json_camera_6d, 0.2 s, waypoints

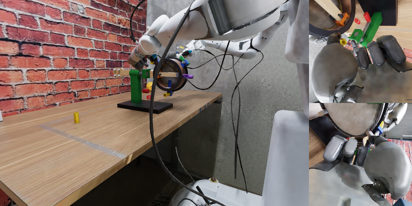R 35 -223 970, -34 41 -85, 53 -66 -53, 0, tips -53 -161 220, -56 -165 222, -30 -140 134, -6 -137 139, 10 -146 127. L -18 -190 869, 47 45 76, -86 5 50, 36, tips -61 148 219, -60 193 219, -28 153 120, -7 157 116, 12 161 110. Camera 242, 0 -98 -22
{"right": {"position": [0.035, -0.223, 0.970], "rotation": [0.778, 0.628, -0.011, 0.528, -0.664, -0.530], "gripper": 0.000, "thumb": [-0.053, -0.161, 0.220], "index": [-0.056, -0.165, 0.222], "middle": [-0.030, -0.140, 0.134], "ring": [-0.006, -0.137, 0.139], "little": [0.010, -0.146, 0.127]}, "left": {"position": [-0.018, -0.190, 0.869], "rotation": [-0.186, 0.891, -0.415, -0.863, 0.053, 0.502], "gripper": 0.036, "thumb": [-0.061, 0.148, 0.219], "index": [-0.060, 0.193, 0.219], "middle": [-0.028, 0.153, 0.120], "ring": [-0.007, 0.157, 0.116], "little": [0.012, 0.161, 0.110]}}

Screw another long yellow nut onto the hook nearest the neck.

{"right": {"position": [0.035, -0.223, 0.970], "rotation": [0.778, 0.628, -0.011, 0.527, -0.663, -0.532], "gripper": 0.000, "thumb": [-0.054, -0.159, 0.221], "index": [-0.055, -0.164, 0.221], "middle": [-0.030, -0.140, 0.134], "ring": [-0.006, -0.137, 0.139], "little": [0.010, -0.146, 0.127]}, "left": {"position": [-0.020, -0.196, 0.869], "rotation": [-0.012, 0.838, -0.546, -0.782, 0.332, 0.528], "gripper": 0.038, "thumb": [-0.061, 0.148, 0.219], "index": [-0.060, 0.193, 0.219], "middle": [-0.028, 0.153, 0.120], "ring": [-0.007, 0.157, 0.116], "little": [0.012, 0.161, 0.110]}}
